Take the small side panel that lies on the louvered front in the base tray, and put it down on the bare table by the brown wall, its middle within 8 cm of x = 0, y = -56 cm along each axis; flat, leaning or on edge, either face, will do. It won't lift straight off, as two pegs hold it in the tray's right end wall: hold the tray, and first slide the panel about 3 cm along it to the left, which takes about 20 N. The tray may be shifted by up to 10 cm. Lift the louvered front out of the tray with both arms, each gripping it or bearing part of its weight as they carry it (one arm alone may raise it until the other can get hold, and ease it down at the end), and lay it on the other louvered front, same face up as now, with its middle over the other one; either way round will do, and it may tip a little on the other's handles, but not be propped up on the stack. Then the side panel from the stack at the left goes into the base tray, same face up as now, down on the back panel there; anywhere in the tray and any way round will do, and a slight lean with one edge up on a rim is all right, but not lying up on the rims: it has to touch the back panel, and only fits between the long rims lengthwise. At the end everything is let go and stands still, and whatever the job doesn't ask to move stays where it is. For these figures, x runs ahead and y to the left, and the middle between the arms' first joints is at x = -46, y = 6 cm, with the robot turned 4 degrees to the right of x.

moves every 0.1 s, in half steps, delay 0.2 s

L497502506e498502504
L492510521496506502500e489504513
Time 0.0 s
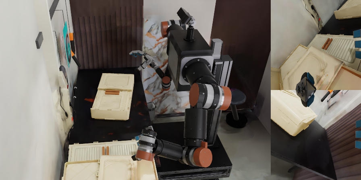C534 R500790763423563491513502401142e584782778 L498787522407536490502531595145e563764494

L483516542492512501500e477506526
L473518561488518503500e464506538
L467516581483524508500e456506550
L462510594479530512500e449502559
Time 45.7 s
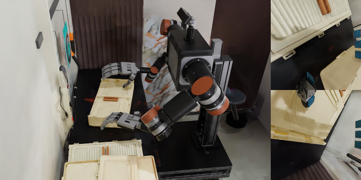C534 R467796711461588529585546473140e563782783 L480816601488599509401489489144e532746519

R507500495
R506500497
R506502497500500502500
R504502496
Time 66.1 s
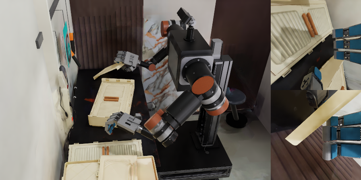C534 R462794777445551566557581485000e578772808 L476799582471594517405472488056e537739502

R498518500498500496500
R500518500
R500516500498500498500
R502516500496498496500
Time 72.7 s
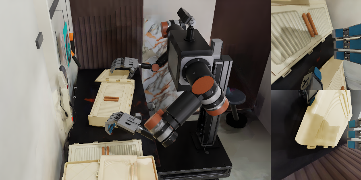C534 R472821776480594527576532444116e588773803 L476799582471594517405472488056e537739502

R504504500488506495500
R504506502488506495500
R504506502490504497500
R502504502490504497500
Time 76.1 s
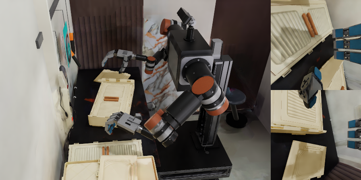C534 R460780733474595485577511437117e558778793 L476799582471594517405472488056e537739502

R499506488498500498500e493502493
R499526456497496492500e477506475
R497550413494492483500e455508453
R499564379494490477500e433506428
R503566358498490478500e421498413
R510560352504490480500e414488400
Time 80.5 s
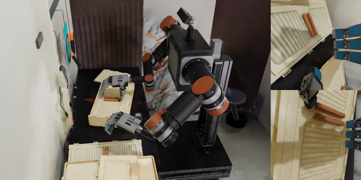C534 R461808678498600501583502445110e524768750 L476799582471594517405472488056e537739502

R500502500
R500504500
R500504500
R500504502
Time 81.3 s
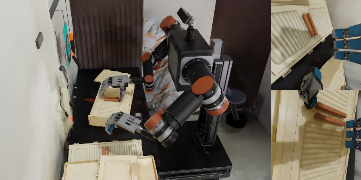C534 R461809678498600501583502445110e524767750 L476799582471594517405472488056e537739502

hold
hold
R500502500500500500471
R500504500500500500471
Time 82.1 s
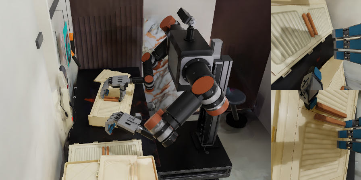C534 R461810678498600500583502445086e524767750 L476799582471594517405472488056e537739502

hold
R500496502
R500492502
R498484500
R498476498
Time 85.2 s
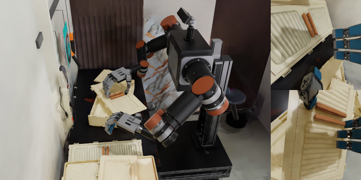C534 R470796675498600500600502510085e513755783 L476799582471594517405472488056e537739502

R506500499502474500500
R504498498502474500500
R505498494500472502500e506498517
R504500496502474502500e509504511
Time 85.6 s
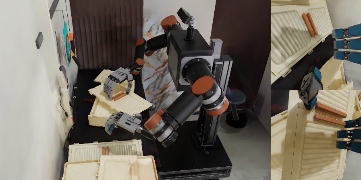C534 R472797674500600500596501527085e513753789 L476799582471594517405472488056e537739502

R504502496502474500500
R503498494500474502500
R498502498504474504500
R498506498506476505500
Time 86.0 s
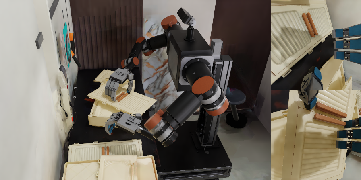C534 R475796672501600498588500548085e510747790 L476799582471594517405472488056e537739502

R498504498506482505500e474458483
R500506498504492502500e495492491
R498506498502498500500
R502508500504498498500
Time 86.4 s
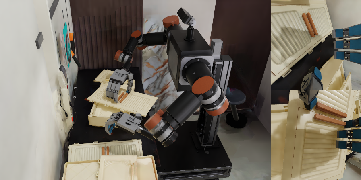C534 R475798671499600501581500559085e503736787 L476799582471594517405472488056e537739502

R500506500
R500506498502498500500
R500506498
R500504498502498500500
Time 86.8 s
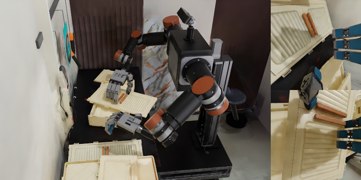C534 R475799671500600504580498560085e502736786 L476799582471594517405472488056e537739502

R500504498
R500504498502498500500e504510498
R500504498e504510498
R498502498502498500500
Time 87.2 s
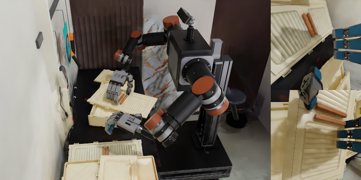C534 R475800671500600505579497561085e502736785 L476799582471594517405472488056e537739502

R500504500
R500504500e502508498
R502506498502498498500e504510498
R502504498
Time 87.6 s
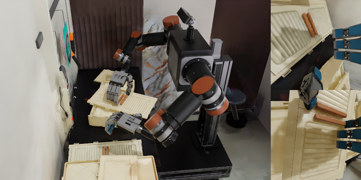C534 R475801671500600506578496562085e502736784 L476799582471594517405472488056e537739502

R498502498
R500504498
hold
hold
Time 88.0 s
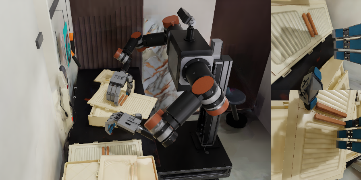C534 R475802671501600507578495562085e502738784 L476799582471594517405472488056e537739502

hold
hold
R500500500502498500539
R500500500502498500539
R500500500500500500515
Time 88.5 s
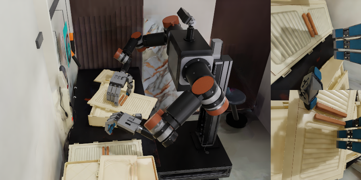C534 R475802671501600507578495563094e502738784 L476799582471594517405472488056e537739502

hold
hold
hold
R500456502
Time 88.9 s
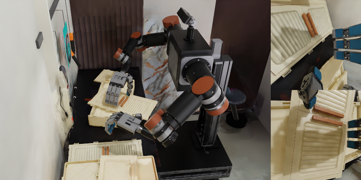C534 R475802671501600507578495563116e502737784 L476799582471594517405472488056e537739502

R500412502496502502500
R494436499500500504500
R496484500
R498498500
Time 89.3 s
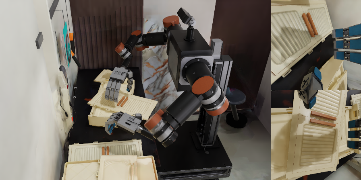C534 R476792671501600506578496562117e502735787 L476799582471594517405472488056e537739502

R500498500
hold
hold
R517508490498496498500e501508494
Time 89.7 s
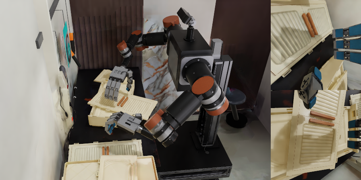C534 R475791671500600506578496562117e502736786 L476799582471594517405472488056e537739502

R564524463495486493500e506530479
R620538430489476489500e515556457
R663536407483470486500e524576442
R686520397476470483500e537586436
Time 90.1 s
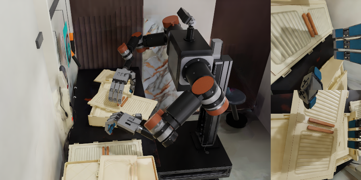C534 R485795665502600503573496568117e504740783 L476799582471594517405472488056e537739502

R686496399470472483500e547586435
R664478411470480481500e553576439
R624470431475488485500e548558451
R575476458485494490500e531534469
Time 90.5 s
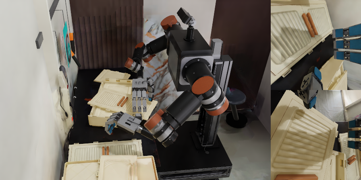C534 R526796642515597483556505583118e512757770 L476799582471594517405472488056e537739502

R530490485494498497500e511512487
R506500499
hold
hold
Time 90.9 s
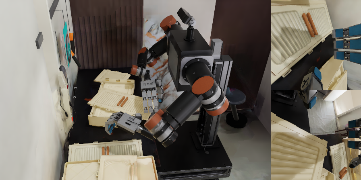C534 R535793637519595477554509583118e517763765 L476799582471594517405472488056e537739502

hold
R500502500e500500498
R500504498498500502500e504504498
R503510494493502505500e512512497
R503516492491504509500e519518496
R505520490491504509500e525522495
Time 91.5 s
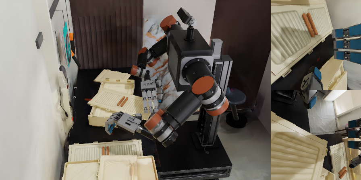C534 R535794636516595475555512583118e519765765 L476799582471594517405472488056e537739502

R505522490491506513500e531526493
R503524490488508515500e537528494
R503526490486510517500e541530492
R503528492484514518500e547530493
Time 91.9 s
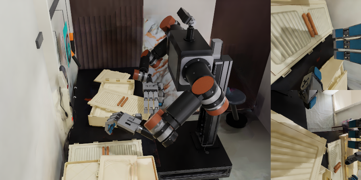C534 R535799634505594467556525579118e525770764 L476799582471594517405472488056e537739502

R504528496486518519500e551532491
R504528500486522521500e555530492
R503528506485524523500e559528490
R503528512489526523500e563526491
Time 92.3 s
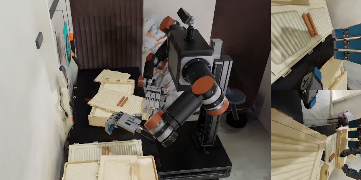C534 R535804633483588456561544566119e536776762 L476799582471594517405472488056e537739502

R504524519491528523500e565524491
R505522527491532523500e567522491
R506522535493534523500e568518489
R510520541496534522500e567514491
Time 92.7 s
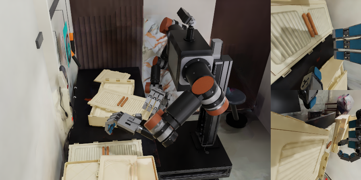C534 R534809638457579457563561548119e549781760 L476799582471594517405472488056e537739502

R513514548498536522500e567510491
R514510554502536520500e565508493
R518508556502534518500e561504495
R520506558504534519500e557502492
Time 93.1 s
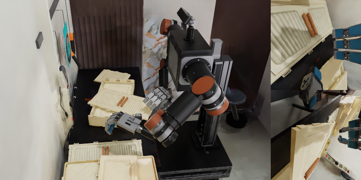C534 R536812648433568472562573530119e563784759 L476799582471594517405472488056e537739502

R524502559506532517500e555498494
R524500557504528515500e549498495
R523498551505524513500e541496494
R521496545505520511500e534496498
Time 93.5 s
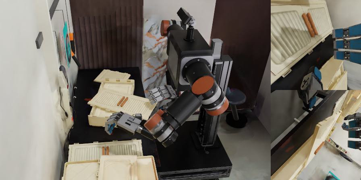C534 R539812660420559490557580519119e573784758 L476799582471594517405472488056e537739502

R518498536505516507500e528496499
R513498526504512504500e520496498
R508498515502508502500e512498497
R504500504e504500498
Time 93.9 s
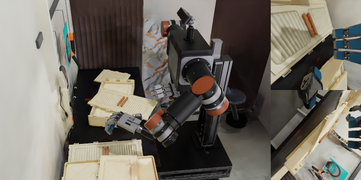C534 R543811669415553505553584513118e580783757 L476799582471594517405472488056e537739502

hold
hold
hold
hold
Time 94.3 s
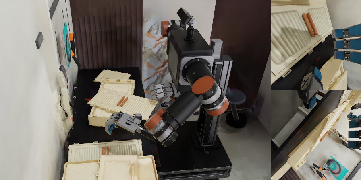C534 R543811670415553507553584513118e581783756 L476799582471594517405472488056e535739504

L495498526496502500500e493500513
L487490587488510499500e473496541
L489474654482524498500e454488571
L507454692480534500500e450478587
L529446682484536502500e457476584
L529456624490526501500e474482558
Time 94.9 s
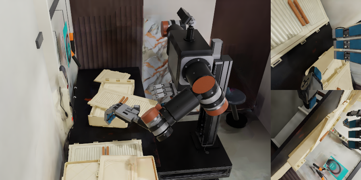C534 R543811670415553507553584513118e581783756 L475796605473596509404473503056e530738512

L513478548496510502500e489492523
L503494508
hold
hold
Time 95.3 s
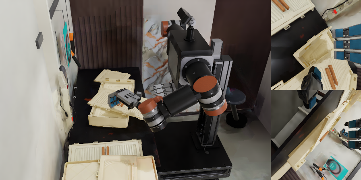C534 R543811670415553507553584513118e581783756 L479789626473596507406473519056e525735522

hold
L497500508e500504504
L491506527496502500500e500514518
L484512551492504501500e502524534
L479516568490506501500e505534549
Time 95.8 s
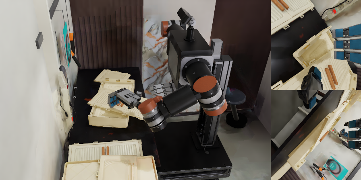C534 R543811670415553507553584513118e581783756 L479789627473596506406473520056e525736524

L479520580490508499500e508538559
L481522584490510497500e513540566
L487524583490510495500e517538568
L495522580493510491500e519536570
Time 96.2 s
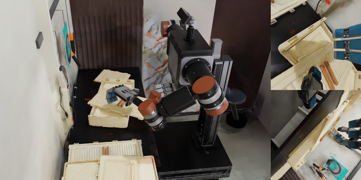C534 R543811670415553507553584513119e581783756 L474794644473596498408475529056e527744536

L504520575497510490500e521530565
L507518561499508490500e520522556
L511516545499508494500e516516542
L509508527500504496500e509508525
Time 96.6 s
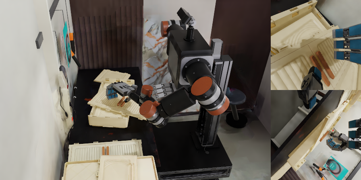C534 R543811670415553507553584513119e581783756 L474799660479598496409482536056e531750548

L503504510e503502510
hold
hold
hold
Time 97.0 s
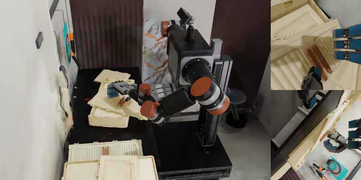C534 R543811670415553507553584513119e581783756 L475800663480598496409483538056e532751553

hold
R481500488e489500493
R443498466e468502476
R436496463e465500474
R468496482e483500486
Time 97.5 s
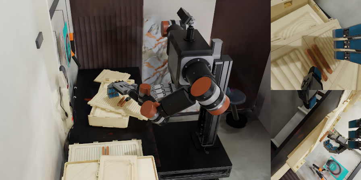C534 R540812668415553507553584513119e580783755 L475800663480598496409483538056e532751553

R494498495
R500500500
hold
hold
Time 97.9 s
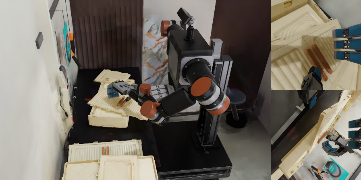C534 R534811664415553507553584513119e576783752 L475800663480598496409483538056e532751553

hold
R498500500500500500460 L500502500500500500490
R496500498500500500460 L500504500500500500490
R496500498500500500484
R496500498500500500478 L500504500
R496500498 L500506500
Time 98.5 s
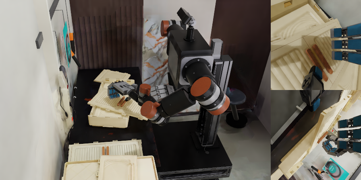C534 R533811664415553507553584513057e576783752 L475800663480598496409483538044e533752553

R496500498 L500506500
R494500497 L500504500
R494500497 L500504500
R496500498 L500504500
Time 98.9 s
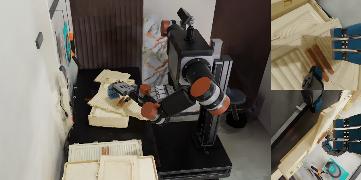C534 R533811663415553507553584513051e575783752 L475801663480598496409483538044e533753553

R496500498 L500506500
R496500498 L500504500
R496500498 L500504500
R496498498 L500504500
